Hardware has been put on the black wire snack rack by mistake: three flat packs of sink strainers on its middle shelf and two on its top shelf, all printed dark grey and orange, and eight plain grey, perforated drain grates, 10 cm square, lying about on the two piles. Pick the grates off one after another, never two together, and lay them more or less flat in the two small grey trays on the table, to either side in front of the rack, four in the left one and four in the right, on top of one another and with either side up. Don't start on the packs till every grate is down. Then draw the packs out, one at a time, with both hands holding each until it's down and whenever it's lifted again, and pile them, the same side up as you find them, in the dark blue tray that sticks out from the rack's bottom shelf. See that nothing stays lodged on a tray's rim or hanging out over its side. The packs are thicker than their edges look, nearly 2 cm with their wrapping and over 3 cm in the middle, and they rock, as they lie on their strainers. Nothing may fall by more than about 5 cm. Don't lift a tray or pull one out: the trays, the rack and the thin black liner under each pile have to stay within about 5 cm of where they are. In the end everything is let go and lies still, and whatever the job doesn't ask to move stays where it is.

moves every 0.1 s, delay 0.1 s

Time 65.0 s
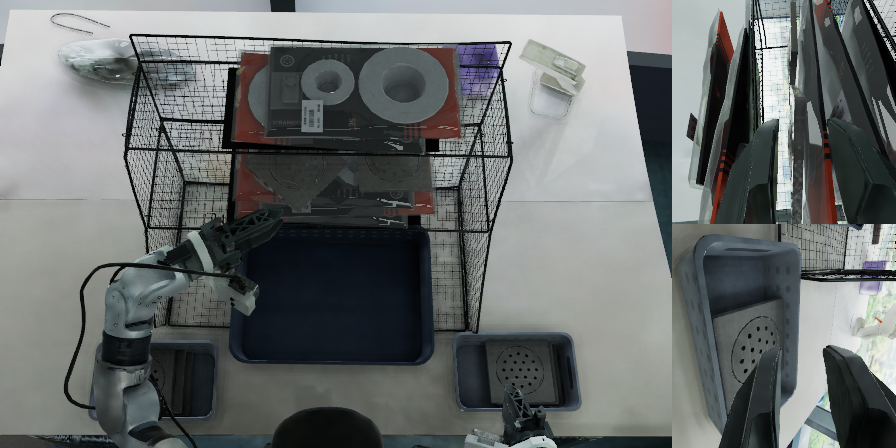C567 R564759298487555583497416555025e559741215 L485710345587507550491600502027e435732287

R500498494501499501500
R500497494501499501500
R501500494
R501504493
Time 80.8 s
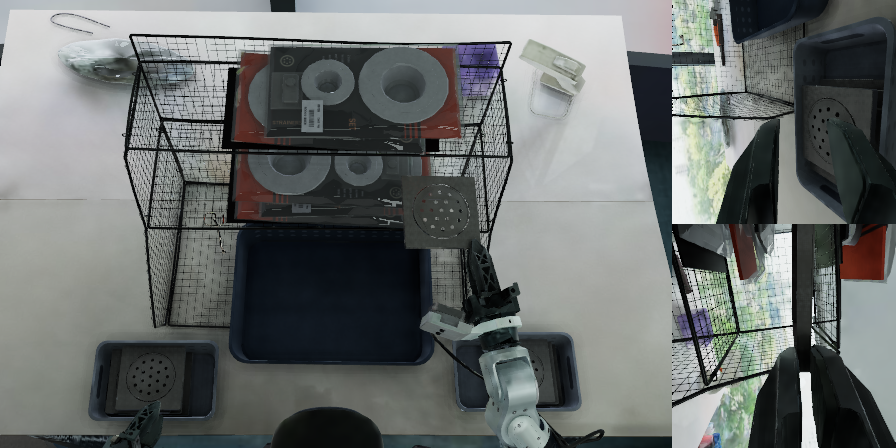C567 R548714337480492598511401494009e577745260 L440757291532550580496585448026e442734212

R521506472505500500492
R521510476503499500492
R522515479
R520522485498499500492
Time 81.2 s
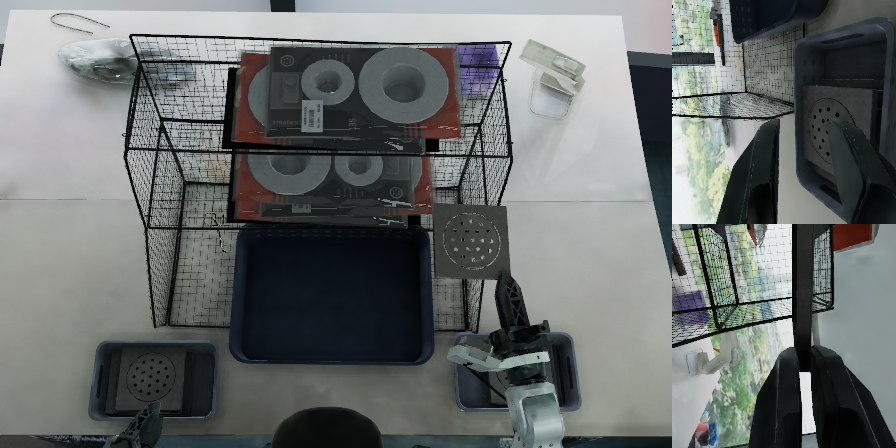C567 R559719327483487598511401489009e574748243 L440757291532550580496585448026e442734212

R517528489496499500492e489502477
R513533490493499500492
R512536488492499499492
R511536484491498498492
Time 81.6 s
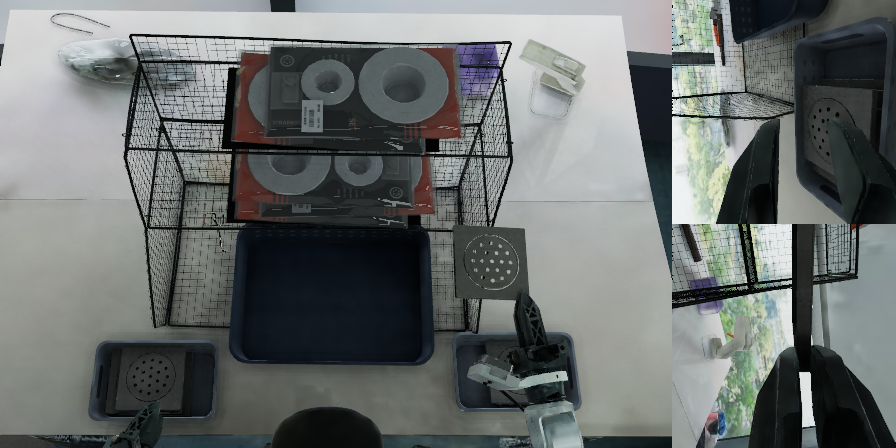C567 R565729324484493598510401494009e571748234 L440757291532550580496585448026e442734212

R512534481491498498492
R512531477492498498492
R513529476492499498492
R514527474492499498492
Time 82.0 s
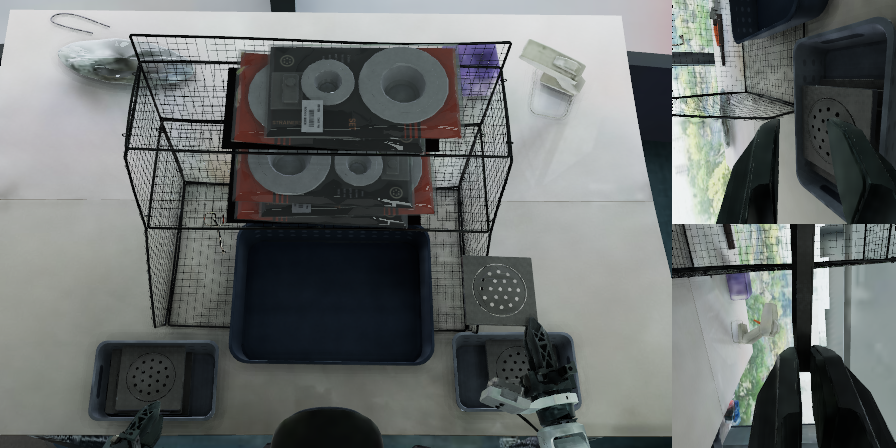C567 R571740317484503599506400504009e569745227 L440757291532550580496585448026e442734212

R514526473492499498492
R515525472492499498492
R516525472492499499492
R517525472491499499492
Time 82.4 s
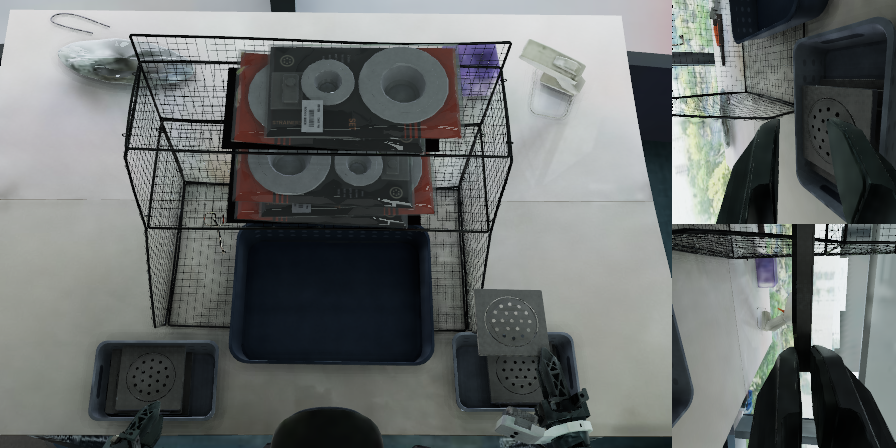C567 R576747309484511598502401511009e567742223 L440757291532550580496585448026e442734212

R517525472490499499492
R517527474488499500492
R517529477487499501492
R513530486488499501492
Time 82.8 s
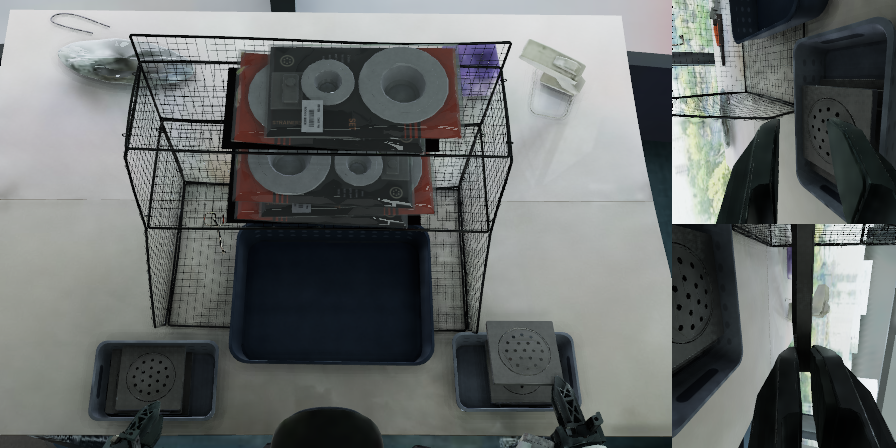C567 R582756301483522596499403522009e568739221 L440757291532550580496585448026e442734212

R508531492490500502492
R502528498493500502492
R500525500495500502492
R499519499496500502492
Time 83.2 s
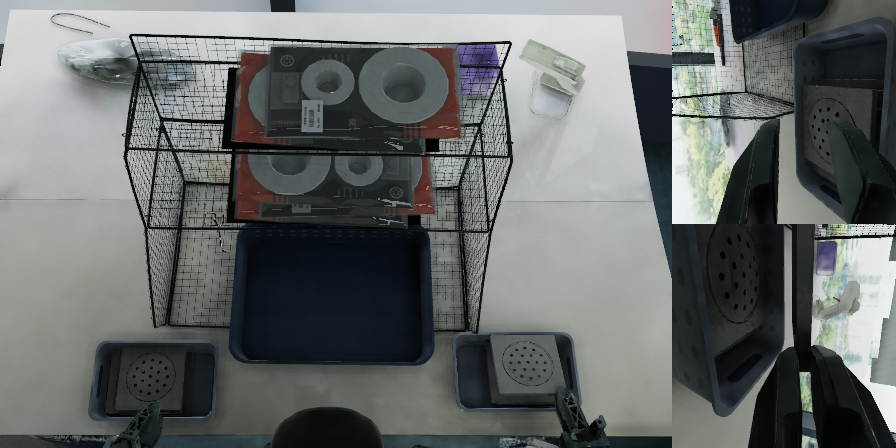C567 R585766300483531594498405531009e570739224 L440757291532550580496585448026e442734212

R499516498497500502492
R499510496491500501518
R498506495484500501518
R498502494479500501513
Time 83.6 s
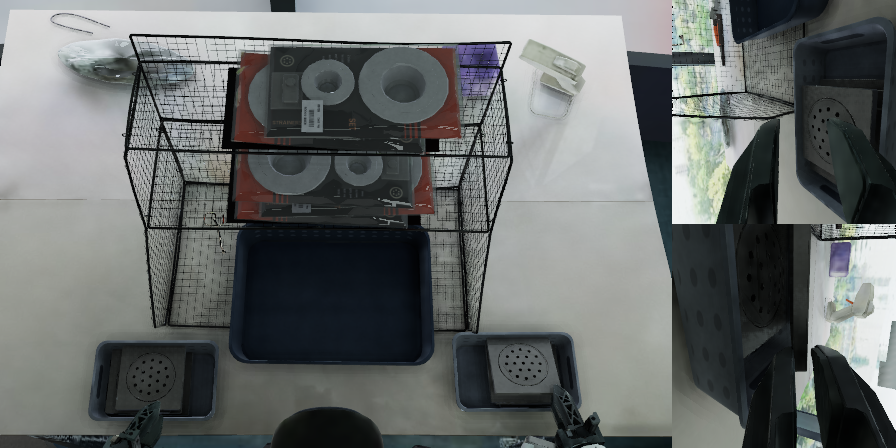C567 R585771301482540590497408540024e572739225 L440757291532550580496585448026e442734212

R498501495478501501500
R499501494478501502500
R499500493478502502500
R500492486486502502500
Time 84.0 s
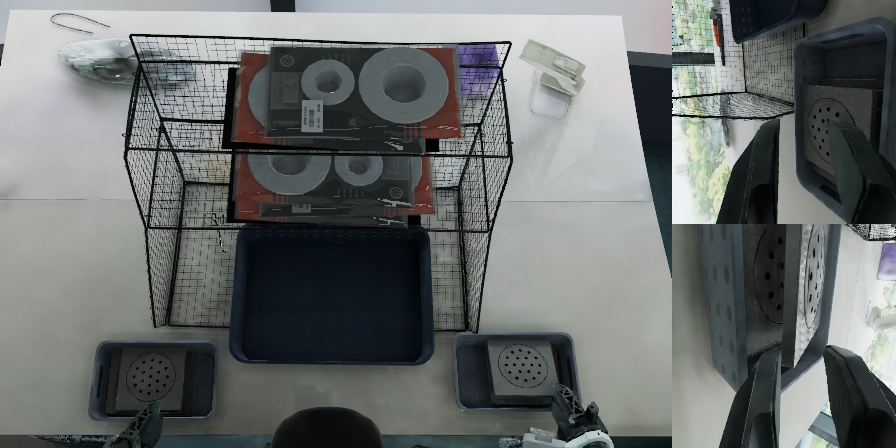C567 R585770300483559579494420559025e575732225 L440757291532550580496585448026e442734212

R502482480495502502500
R502475483505501503500
R500471490510499503500
R500474496512499503500
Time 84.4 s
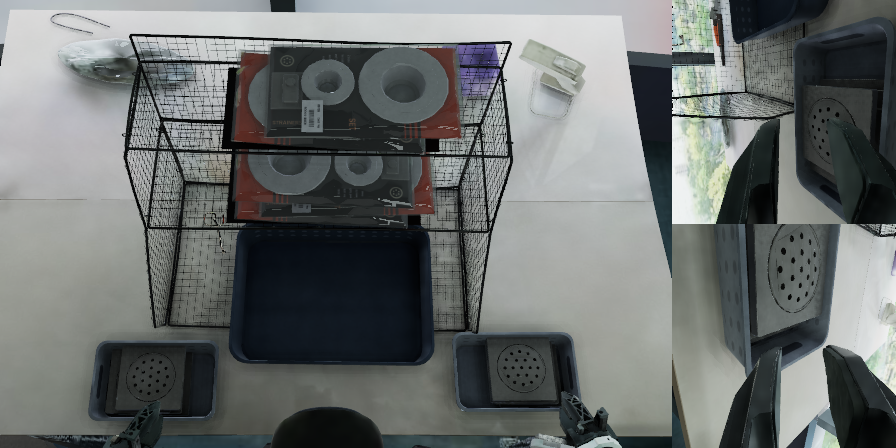C567 R586763296483560578496420560025e574727222 L440757291532550580496585448026e442734212

R500479497510499502500
R500488497506500502500
R500494496
R501499496
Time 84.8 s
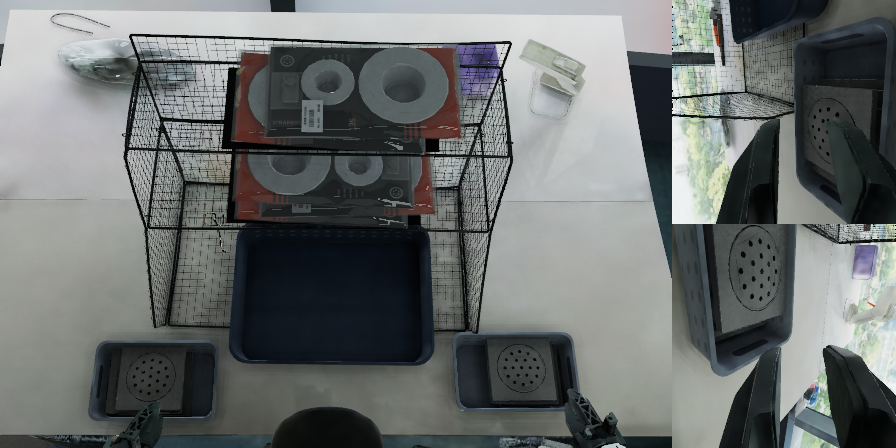C567 R586758296481552584495415552025e573727221 L440757291532550580496585448026e442734212

R501500496
R501500496
R500501496
R500501497
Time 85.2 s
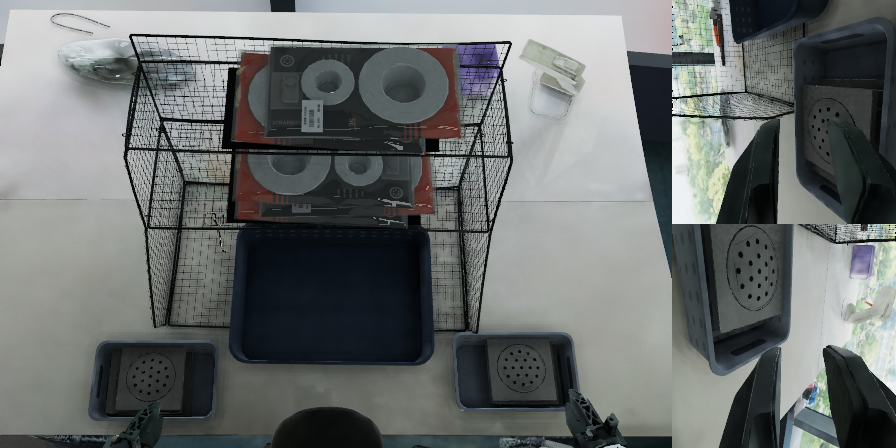C567 R586757295481552584496415552025e573727221 L440757291532550580496585448026e442734212

R500501498
R500501498
hold
hold
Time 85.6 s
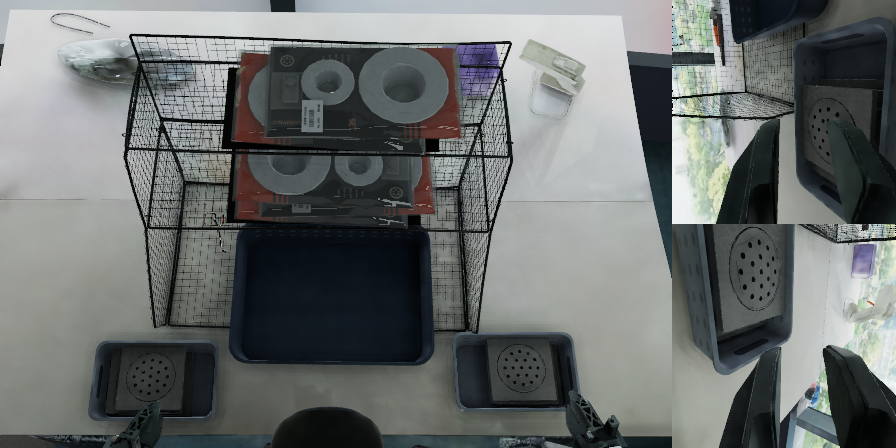C567 R586757295481552583497415552025e573727220 L440757291532550580496585448026e442734212

hold
hold
R496498509502499500514 L504497509503502500515
R492496519505497500514 L508495518505504499515
R488494529507496500508 L513493527508506499508
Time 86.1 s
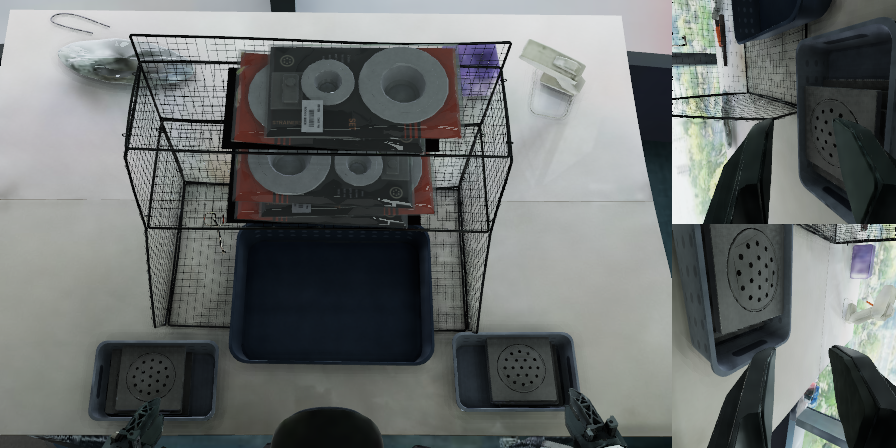C567 R585757296480551584497414551035e573727221 L441756292533548581496586450036e441735213

R486493533508495500500 L515492531508506498500
R485492534508495500500 L516490533508505498500
R484491535508495500500 L517489533508505498500
R484489534508496500500 L516487533508505499500
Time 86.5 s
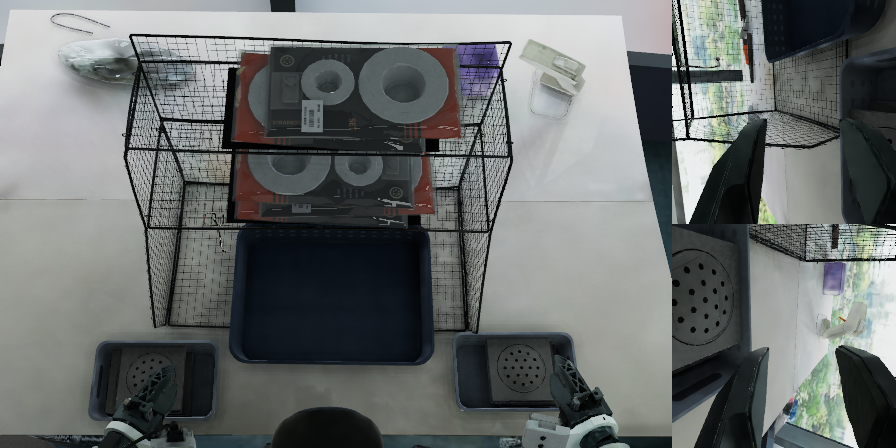C567 R580753308475541588495409541039e576731227 L445752304540539583494591460040e435740221

R484488533508496500500 L516485532507506499500
R484485532508496500500 L515483531507505499500
R484483532508496500500 L514481530507505498500
R485483527506496500500 L513477529507504498500
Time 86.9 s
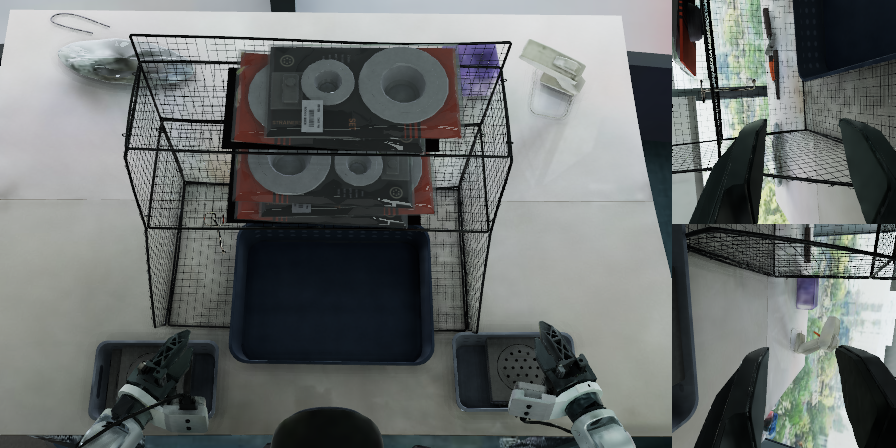C567 R574747321470531590494405530039e579734235 L452746316547529583492595471040e429742233

R487484523505497500500 L513475528506505498500
R488484520505497501500 L513474526506504497500
R483474527507496501500 L515467529506505497500
R478465535509495501500 L518459532507506497500
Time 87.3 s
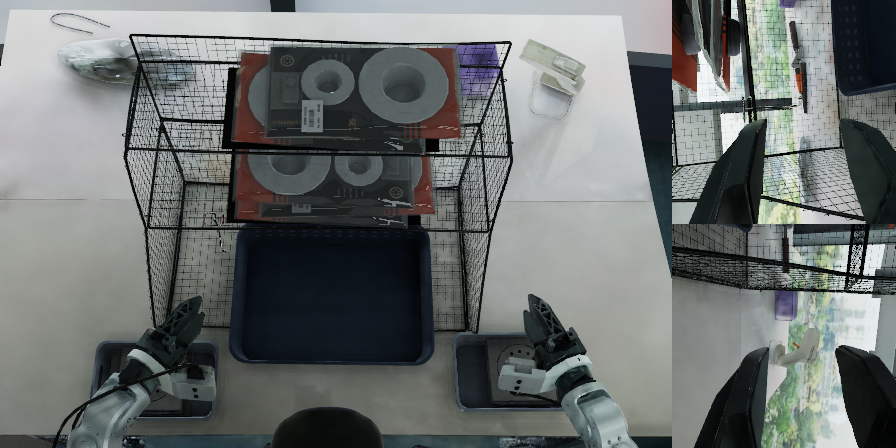C567 R569741329466524591495403523039e582734243 L457736326553522582492598479040e424739245

R476457538509495501500 L518454531507506497500
R476456537507495502500 L516456527506505497500
R478453533506496502500 L513458522505504497500
R479452529506496503500 L512459519504503497500
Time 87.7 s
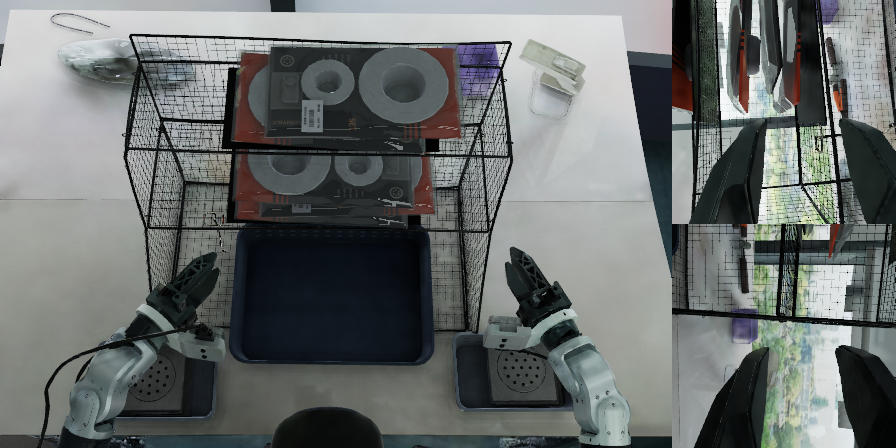C567 R561726341459514590495401513039e584731254 L463721335560514579493599488040e422733257

R480450523505496502500 L511460516503503498500
R481448519505496502500 L510461514503503499500
R482449514504497502500 L509462512503502499500
R483451510504498502500 L509461511503502499500
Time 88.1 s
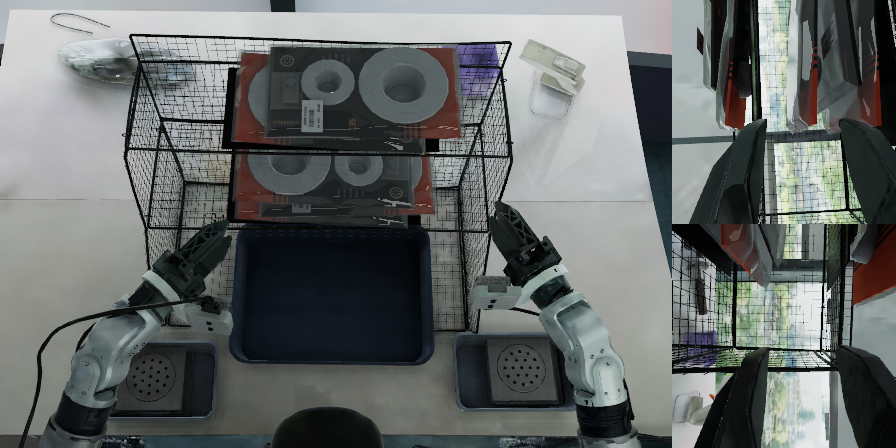C567 R551704349452504588498400504039e583723267 L469705341565508576494600495040e423726269

R484457509503499501500 L511460510503502499500
R485461510502499501500 L512460511503502499500
R488473512 L512467512
R492485513 L510475514501499500500
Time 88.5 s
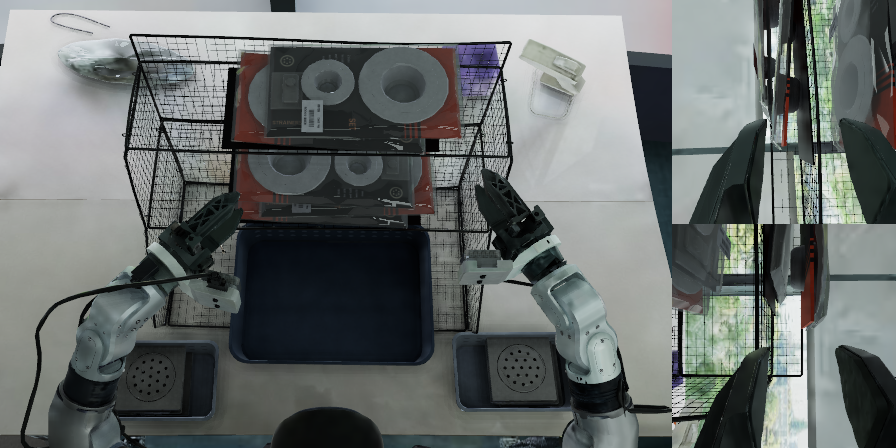C567 R544690351449499586501400500039e581718275 L475691344569504573496600499040e427722278

R496493511500502499500 L507482512501499500500
R498492509 L506485510
R497492508502501499500 L505486508
R498491506503501499500 L504488505503499500500
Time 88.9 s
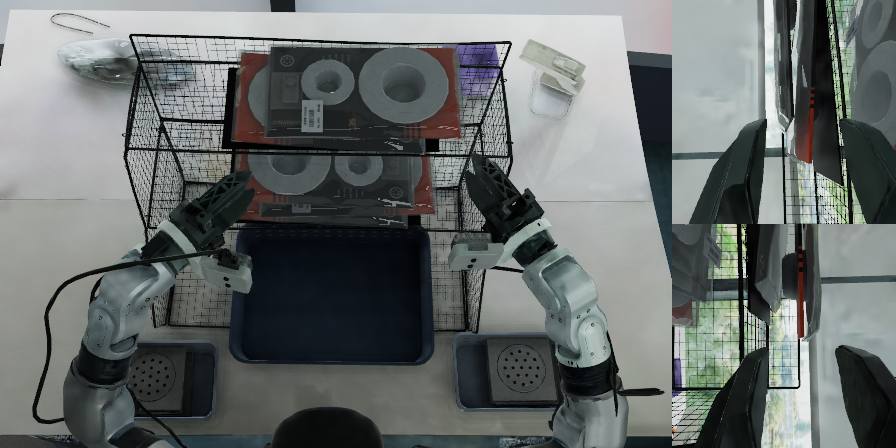C567 R541689355448501586502400502039e579717280 L478688348569504572496600498040e430719284

R498492505503501498500 L503489505503498500500
R498491505503501498500 L504489504503499500500
R498490504503501498500 L504487503504499500500
R498492504503501498500 L503488503504499500500
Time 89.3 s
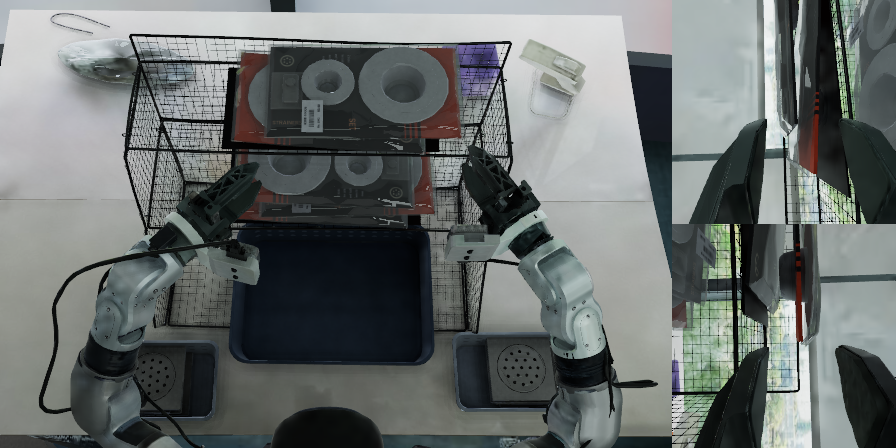C567 R541689357449501586502400502039e577717282 L479688350568505573496600497040e432719286

R497492504503501498500 L504488503504499500500
R497491503503501499500 L504488502504500500500
R499491501503501499500 L503488502503499500500
R499491500503501499500 L504488502504499500500
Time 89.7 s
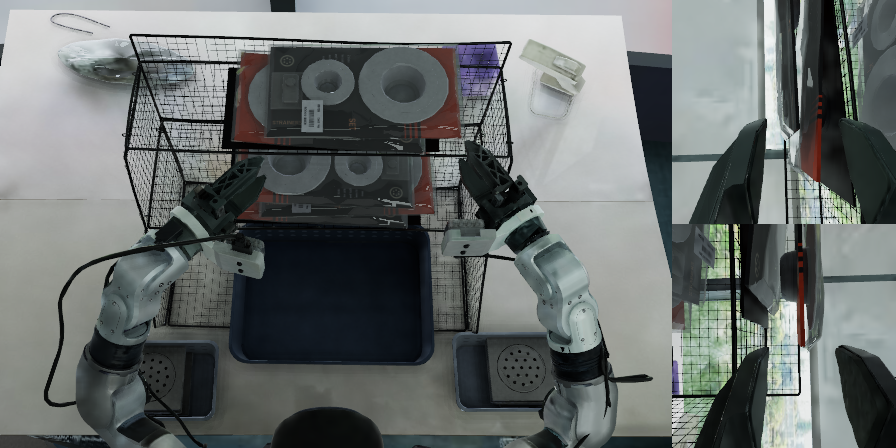C567 R540689358449501586502400502039e576717283 L480688352568505573496600497040e433719288

R500490499503501499500 L503488501504499500500
R500490499503501499500 L501488500504500500500
R500490499503501498500 L500487499503500499500
R500493500 L500488498504500500500
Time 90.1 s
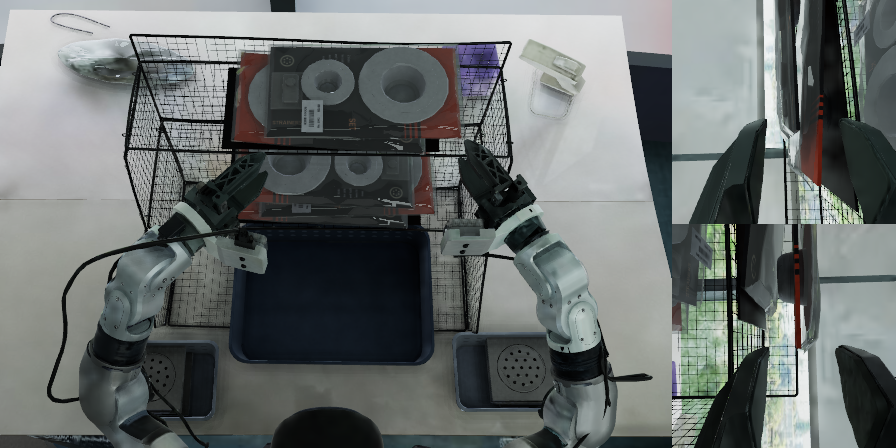C567 R540688358449500586501400501039e576717283 L481688353568505573496600497040e434718289

R500497500 L501488497504500500500
L500488497504500500500
L500491498
L499494499
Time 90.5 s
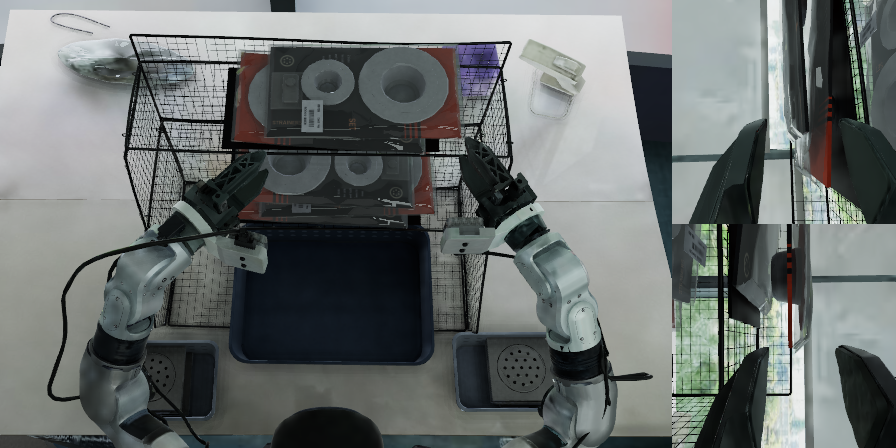C567 R540687358450500586500400500039e576716284 L481686353568503573496600500040e434718289

L499496499
L499497499
hold
hold
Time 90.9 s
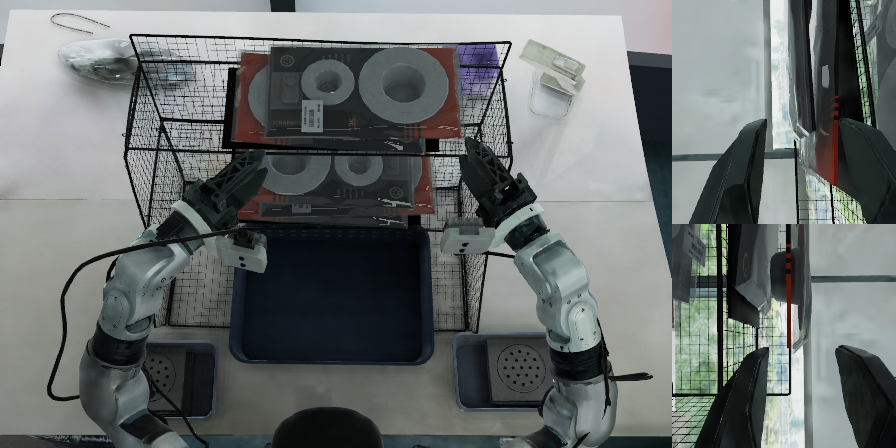C567 R540687358450500586500400500039e576716284 L481685353568502573496600500040e435717289

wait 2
R499501504
R497501508
R495502511
R495503512
